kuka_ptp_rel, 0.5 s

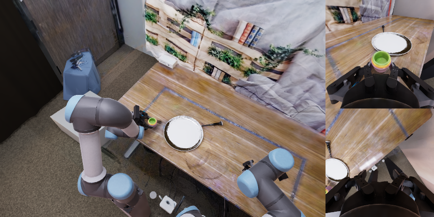R joints -204 -117 117 -88 -89 18, 323 -239 306, -2 3 -100, -66 -75 -1, 85. L joints -154 -62 135 -180 -143 70, 431 392 62, 51 -64 -57, -78 -62 0, 52. Camera -93 -58 1262, 46 31 -83, 56 -83 0

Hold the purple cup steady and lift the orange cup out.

L: PTP_REL {A1 0.05, A2 -0.50, A3 1.50, A4 -0.93, A5 -0.01, A6 0.07}
L: GRIP(12.0)
